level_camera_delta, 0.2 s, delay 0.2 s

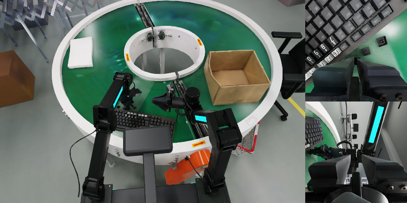R -13 740 516, -99 0 14, 0 -100 0, 23. L -177 937 609, -1 100 -6, -64 4 77, 3. Camera 961, -2 82 57, 100 3 0

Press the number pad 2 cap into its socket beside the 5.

R500500500500500500501 L502457495509493484497
